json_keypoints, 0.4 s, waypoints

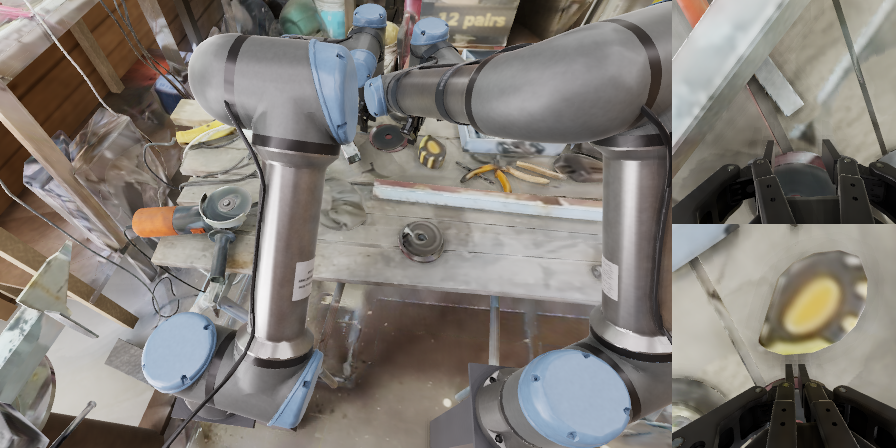R 664 -81 28, 1 0 -100, -91 42 0, 7. L 723 45 27, 1 0 -100, 91 -42 1, 47. Camera -111 -4 765, 54 11 -83, 12 -99 -6
{"right": {"points": [663.1, -81.8, 148.4, 675.9, -87.1, 28.5, 651.7, -75.8, 28.3]}, "left": {"points": [722.0, 45.4, 146.8, 753.1, 31.3, 27.0, 692.6, 59.2, 26.5]}}

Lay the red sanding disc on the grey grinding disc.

{"right": {"points": [661.9, -82.3, 133.4, 671.8, -86.1, 13.5, 653.6, -77.7, 13.4]}, "left": {"points": [721.7, 44.9, 129.7, 752.2, 31.0, 9.8, 692.0, 58.9, 9.6]}}
